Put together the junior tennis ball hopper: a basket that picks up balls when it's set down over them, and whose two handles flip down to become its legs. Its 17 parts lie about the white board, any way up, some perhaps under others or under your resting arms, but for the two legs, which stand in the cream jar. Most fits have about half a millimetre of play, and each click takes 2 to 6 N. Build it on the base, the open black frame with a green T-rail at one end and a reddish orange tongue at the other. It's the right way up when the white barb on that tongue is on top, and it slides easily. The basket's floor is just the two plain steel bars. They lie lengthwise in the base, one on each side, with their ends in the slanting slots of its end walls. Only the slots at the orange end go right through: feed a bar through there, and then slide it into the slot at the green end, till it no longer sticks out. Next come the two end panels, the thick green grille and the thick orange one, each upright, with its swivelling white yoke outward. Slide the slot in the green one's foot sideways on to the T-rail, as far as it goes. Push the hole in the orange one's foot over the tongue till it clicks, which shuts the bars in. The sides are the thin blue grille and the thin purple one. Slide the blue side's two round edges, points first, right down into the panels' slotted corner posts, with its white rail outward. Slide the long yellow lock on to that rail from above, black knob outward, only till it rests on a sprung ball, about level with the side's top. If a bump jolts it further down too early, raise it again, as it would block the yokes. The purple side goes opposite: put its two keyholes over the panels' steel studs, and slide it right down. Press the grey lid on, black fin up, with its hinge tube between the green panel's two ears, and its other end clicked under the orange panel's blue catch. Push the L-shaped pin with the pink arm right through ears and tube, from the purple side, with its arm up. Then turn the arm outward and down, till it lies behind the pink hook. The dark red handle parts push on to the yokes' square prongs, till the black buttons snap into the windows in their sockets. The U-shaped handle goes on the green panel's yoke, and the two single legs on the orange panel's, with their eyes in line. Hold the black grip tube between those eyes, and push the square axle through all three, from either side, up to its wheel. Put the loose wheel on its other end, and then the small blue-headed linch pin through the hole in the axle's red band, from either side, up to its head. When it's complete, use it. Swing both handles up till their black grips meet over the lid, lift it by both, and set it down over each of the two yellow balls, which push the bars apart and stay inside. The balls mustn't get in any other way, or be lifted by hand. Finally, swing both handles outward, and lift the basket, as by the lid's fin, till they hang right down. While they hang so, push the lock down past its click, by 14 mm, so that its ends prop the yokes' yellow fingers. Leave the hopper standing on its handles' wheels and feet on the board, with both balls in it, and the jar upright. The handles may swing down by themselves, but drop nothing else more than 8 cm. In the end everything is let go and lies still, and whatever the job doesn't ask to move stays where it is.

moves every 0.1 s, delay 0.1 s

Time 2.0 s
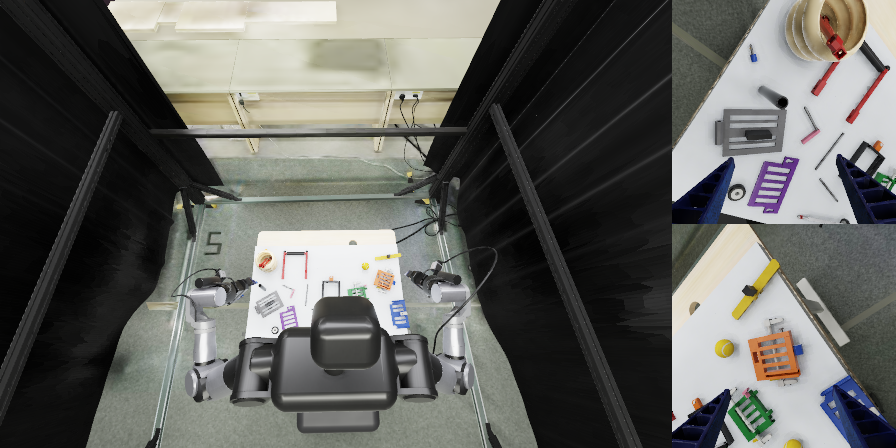C566 R592810321482589543576540449081e602758231 L404810309521592532570463561082e397756226

R512499492492504506500 L491499503494494495500e487487512
R508498496496503503500 L494499502496497497500e487486506
R507499496495503503500 L495501501497498498500
R506499496494503504500e512489507 L499501501497497497500
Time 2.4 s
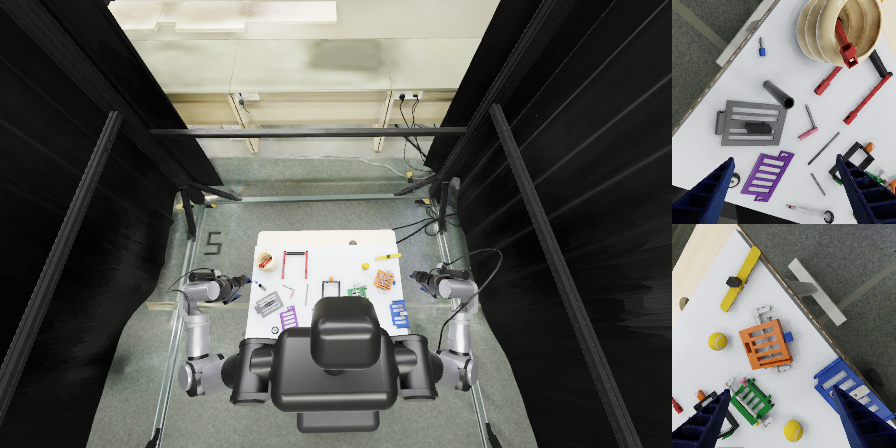C566 R595810317478591534571540442081e605756234 L401810310525593527563463568082e393752230

R507499497494503504500e513487506 L498500501497497498500
R505501496495502503500 Le493491502
R504500496495502503500 L499499500498499499500e492490501
R503500496494503504500 L498501498
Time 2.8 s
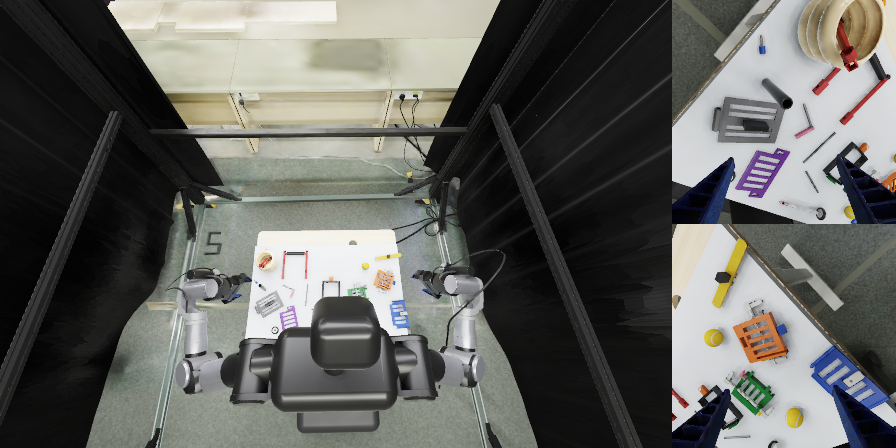C566 R598810316474592528567538436081e608752237 L401810310527593525560464571082e392750232

R504500497494504504500e511487507
R503500498496502502500e511487503
R503501498
hold
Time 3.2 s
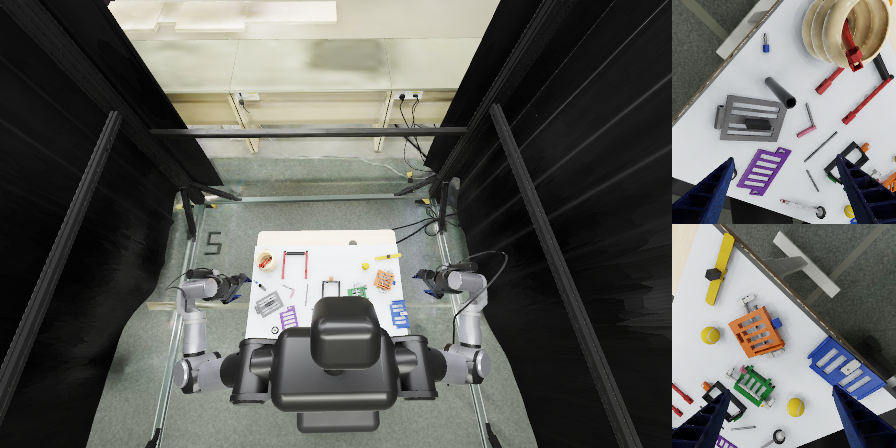C566 R599810315471593523563536431081e611749239 L400810310527593524560464572082e391749232

hold
hold
L508503501499497500489
L515506503498494501489
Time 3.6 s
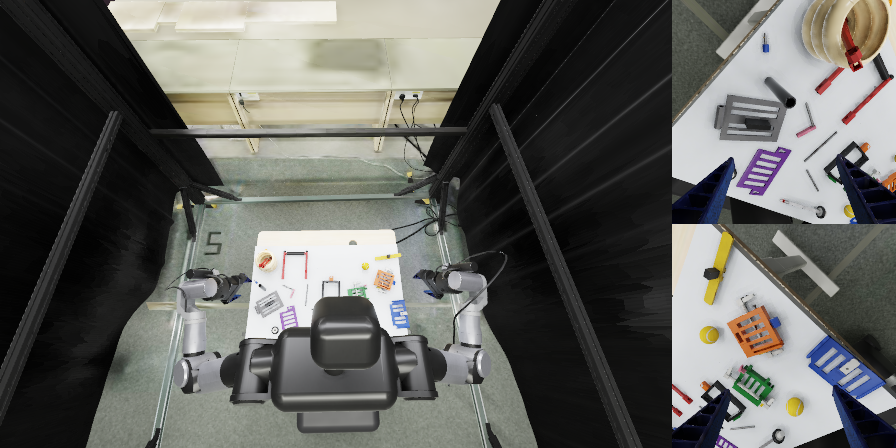C566 R599810315471593522563536431081e611749239 L400810310527593524560464572082e391749232

L526509505497493502484
L532511506497492503489
L533511505497494502494e505506509
L533510505497495502489e505505511
